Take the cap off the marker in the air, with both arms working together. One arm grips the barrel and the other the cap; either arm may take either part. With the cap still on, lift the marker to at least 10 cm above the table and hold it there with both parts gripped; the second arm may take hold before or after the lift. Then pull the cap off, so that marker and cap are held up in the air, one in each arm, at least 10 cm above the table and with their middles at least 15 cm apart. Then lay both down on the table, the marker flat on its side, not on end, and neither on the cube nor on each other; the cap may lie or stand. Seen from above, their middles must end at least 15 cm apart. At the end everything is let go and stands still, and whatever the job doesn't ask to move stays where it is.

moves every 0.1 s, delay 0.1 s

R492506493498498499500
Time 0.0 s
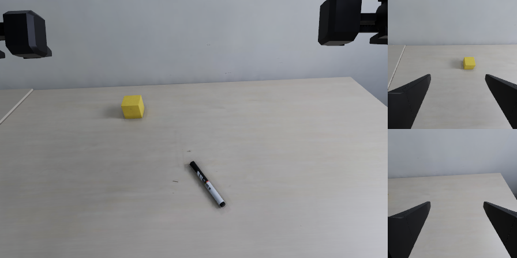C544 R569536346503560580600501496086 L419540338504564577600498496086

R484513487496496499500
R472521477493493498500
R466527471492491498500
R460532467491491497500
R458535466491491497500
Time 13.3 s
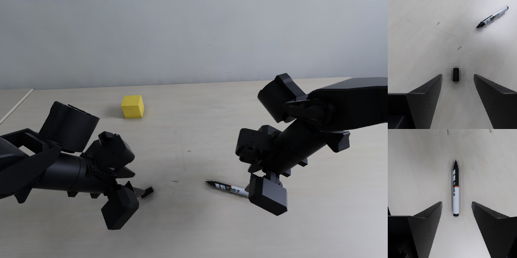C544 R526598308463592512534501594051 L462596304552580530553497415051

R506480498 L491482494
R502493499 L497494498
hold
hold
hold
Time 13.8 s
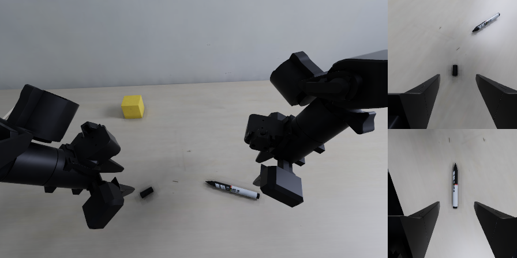C544 R528593307463592512533501595056 L460591302553579531553498415057

hold
hold
hold
hold
hold
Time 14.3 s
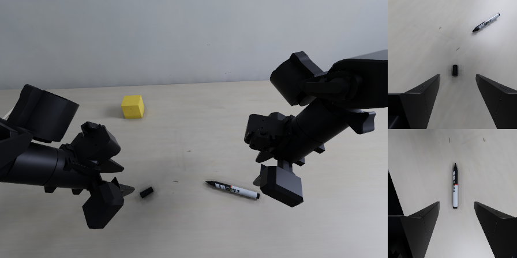C544 R528593307463592512533501595056 L460591302553579531553498415057

hold
hold
hold
hold
hold
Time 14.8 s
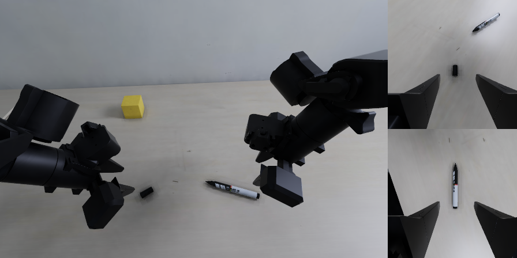C544 R528593307463592512533501595056 L460591302553579531553498415057

done
